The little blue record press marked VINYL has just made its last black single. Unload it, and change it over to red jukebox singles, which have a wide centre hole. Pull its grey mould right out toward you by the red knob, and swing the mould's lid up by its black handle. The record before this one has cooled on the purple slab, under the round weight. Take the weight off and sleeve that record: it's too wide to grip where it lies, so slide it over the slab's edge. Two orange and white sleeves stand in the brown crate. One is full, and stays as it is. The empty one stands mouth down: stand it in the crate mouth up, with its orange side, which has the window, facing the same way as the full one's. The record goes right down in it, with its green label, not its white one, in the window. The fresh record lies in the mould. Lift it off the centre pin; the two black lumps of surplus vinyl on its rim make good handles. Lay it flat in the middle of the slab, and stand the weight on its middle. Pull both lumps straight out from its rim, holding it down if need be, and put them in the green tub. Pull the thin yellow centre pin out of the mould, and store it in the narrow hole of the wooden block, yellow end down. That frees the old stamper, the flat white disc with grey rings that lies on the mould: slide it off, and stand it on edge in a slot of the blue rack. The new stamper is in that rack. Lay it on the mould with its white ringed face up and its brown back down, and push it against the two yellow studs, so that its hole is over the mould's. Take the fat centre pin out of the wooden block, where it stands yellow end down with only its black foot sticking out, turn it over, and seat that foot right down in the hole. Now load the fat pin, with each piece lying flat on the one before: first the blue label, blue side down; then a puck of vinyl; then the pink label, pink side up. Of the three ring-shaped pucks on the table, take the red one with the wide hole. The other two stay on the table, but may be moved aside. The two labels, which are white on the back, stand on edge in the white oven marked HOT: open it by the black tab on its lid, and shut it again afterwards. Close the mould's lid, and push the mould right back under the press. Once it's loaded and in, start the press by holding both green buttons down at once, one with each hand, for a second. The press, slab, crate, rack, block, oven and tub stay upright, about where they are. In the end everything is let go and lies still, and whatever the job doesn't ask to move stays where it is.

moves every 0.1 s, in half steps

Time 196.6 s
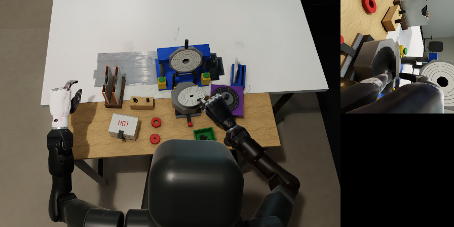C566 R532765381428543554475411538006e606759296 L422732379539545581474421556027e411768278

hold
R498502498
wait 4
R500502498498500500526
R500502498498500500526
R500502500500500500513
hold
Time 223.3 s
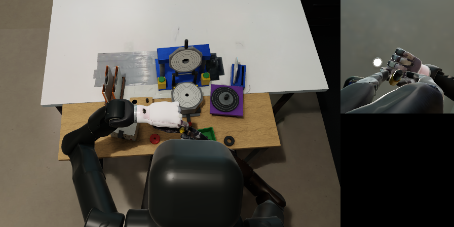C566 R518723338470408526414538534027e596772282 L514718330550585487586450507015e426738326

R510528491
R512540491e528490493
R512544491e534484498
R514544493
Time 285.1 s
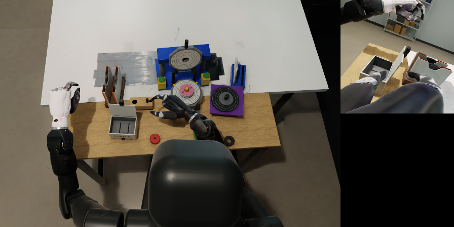C566 R482754368403524495488472595034e559768301 L422733379538545581474421556007e418772281

R373486521487486489500 L502494500
R375486525487488487500 L502494500
R417484514494492492500 L502496500
R460480500502494498500
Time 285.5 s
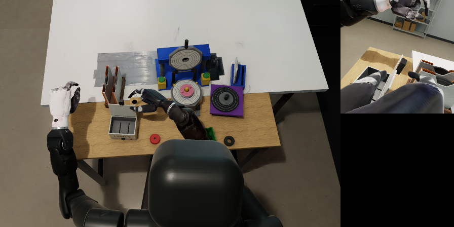C566 R465753372405529487481481596034e547759310 L422732379538545581474421556007e418772281

R488488499
hold
hold
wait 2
R490510499
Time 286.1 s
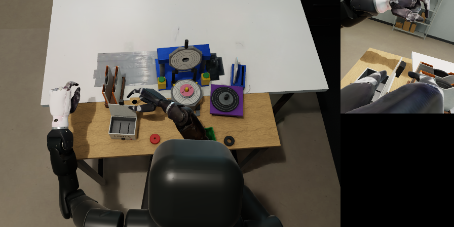C566 R463752372405529487480480596034e546758311 L422732379538544581474421556007e418772281

R478522497
R470528494
R465528490
R477516483502498500500
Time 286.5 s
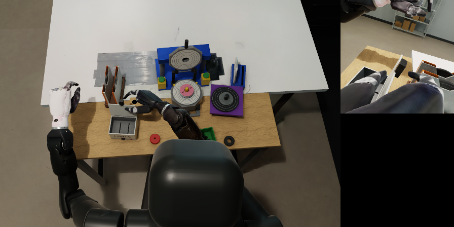C566 R459757372405530487480479596034e544758310 L422732379538544581474421556007e418772281

R489506477504498498500
R497502478508500500500
R497500478508500500500
R497502476508500500500
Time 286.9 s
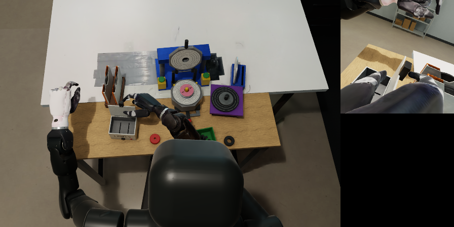C566 R458757368406532489480473594034e544760307 L422732379538544581474421556007e418772281

R497502474508500500500
R498504472510500499500
R498506470512500499500
R498508466516500499500
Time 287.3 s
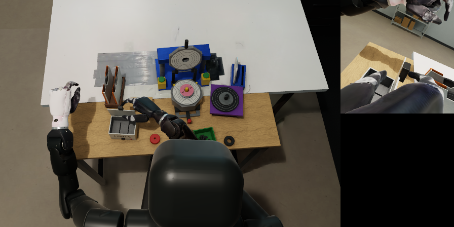C566 R457757363406533492480464591034e545764304 L422732379538544581474421556007e418772281

R498512464518500499500
R498514464518498501500
R500518466516498499500
R502522470516500497500
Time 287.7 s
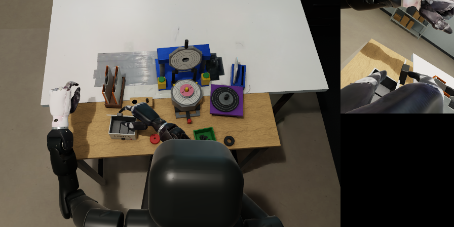C566 R456758357406535497479452585034e546768299 L422732379538544581474421556007e418772281

R502522470518500499500
R502526470518500499500
R502528470516500497500
R503532474516500497500
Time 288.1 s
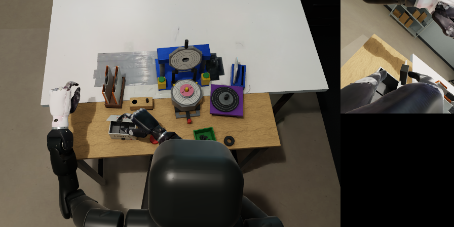C566 R456761353407535501479441578034e548771294 L422732379538544581474421556007e418772281

R505532476516500499500
R505534478516500497500
R503538478516500497500
R503538482516500497500
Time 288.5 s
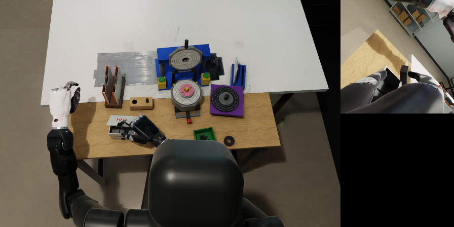C566 R456766348407535507478429568034e551774291 L422732379538544581474421556007e418772281

R503540482516500497500e522506497
R503540486516502497500e522504501
R505542490516500495500
R506538494514502495500
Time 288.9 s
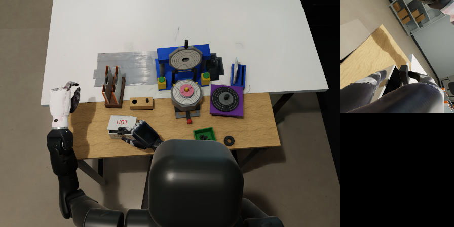C566 R456772346407534511478422558034e554775290 L422732379538544581474421556007e418772281

R504534494514500495500
R504532492512500497500
R504530496510500497500
R502528496508500498500e506498508
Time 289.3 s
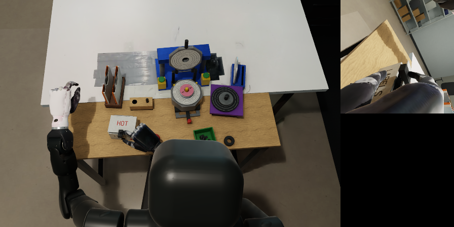C566 R456776345407534514477417551034e554775290 L422732379538544581474421556007e418772281

R502526498510500497500e507496510
R502524500508500496500
R504524504
R502516502
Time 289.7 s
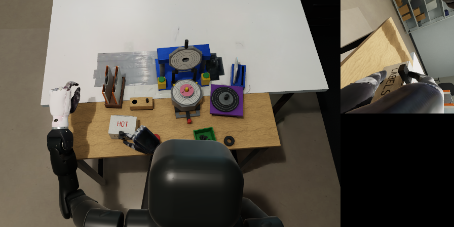C566 R456780344407534516477415547034e555774290 L422732379538544581474421556007e418772281

R502504500
R502496500
R500490500
R502484502
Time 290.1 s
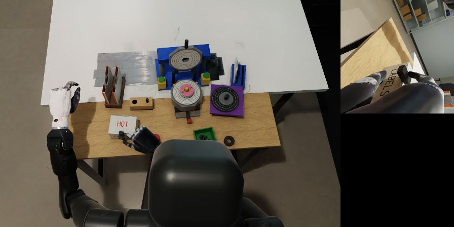C566 R456779344408535515476415547034e555774291 L422732379538544581474421556007e418772281

R502490502e509496512
R502496502e509496512
hold
R504500502
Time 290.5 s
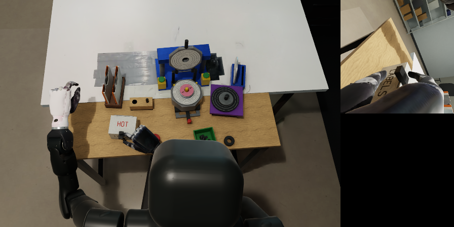C566 R456778344408536515475415547034e556774292 L422732379538544581474421556007e418772281

hold
hold
hold
hold
hold
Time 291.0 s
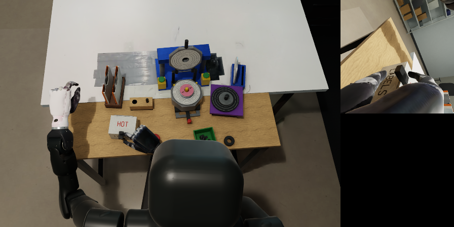C566 R456778344408535516475415547034e556774292 L422732379538544581474421556008e419772280

R500500500500500500506 L537496476500504494524
R500500500500500502506 L574492452497508490524
L599496443495510488512
L601502446495508488500
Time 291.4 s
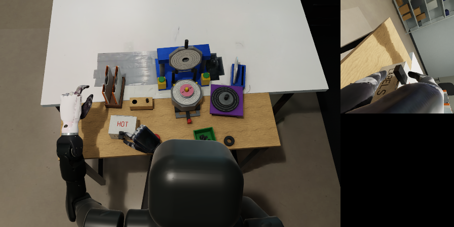C566 R456777344408535516476415547034e556774292 L436729371545543579473423557028e424776278

L604506454495510490500
L606508462493510490500
L607516472489510491500
L611518478489512491500e603528510
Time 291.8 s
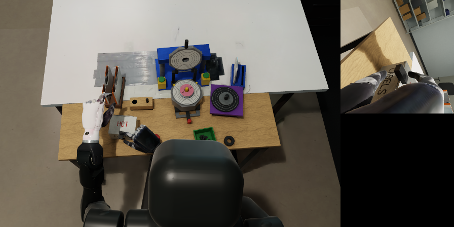C566 R456778345408535516476415547034e556774292 L454731365551544574473427562028e434781277

L611526486487512491500e615526512
L612526492487514491500
L608536496484514493500
Re505496510 L602544499482512495500e602506497
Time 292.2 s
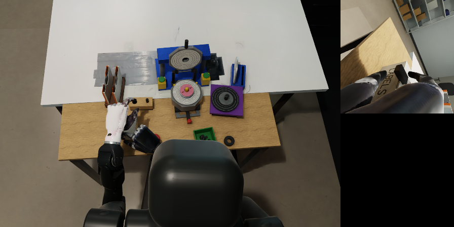C566 R456778344407534516477415547034e556774292 L477739363558550564477436573028e455784278

Re505496510 L600554501478514495500e602504493
L600560503476516493500
R502500504 L592566503476514495500
L588574503474514497500
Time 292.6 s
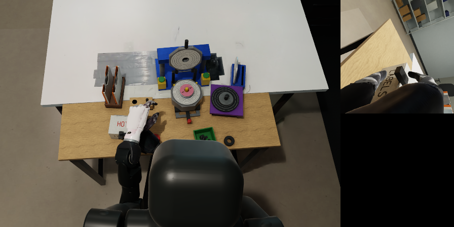C566 R456778344407534515476415547034e556773293 L496750364565557549482448584028e470784277

L586580501472514500500
L580584502472514500500
L576588500472514498500
L546556500482508499500
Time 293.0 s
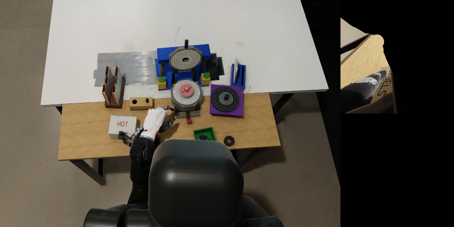C566 R456778344407534516476415547034e557773293 L510765365570564532491464593028e476784275

L516522497492502500500
hold
Le492502500
Le492502498
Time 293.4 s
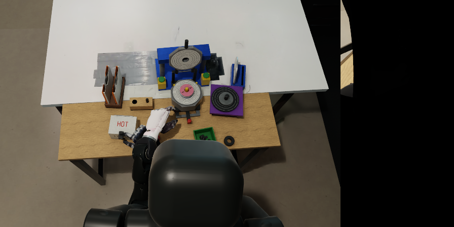C566 R456778344407534516476415547034e557773293 L512766365570565530492466594028e477783275

L496502500
hold
hold
hold
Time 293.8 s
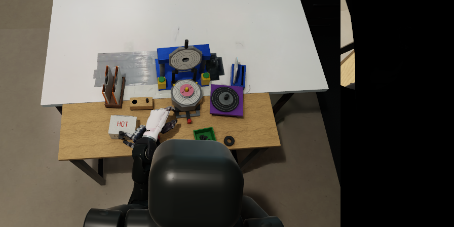C566 R456778344407534516476415547034e557773293 L512767365569565530491466594028e476784275

hold
hold
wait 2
L526522501492504498500
L526522501492504498500
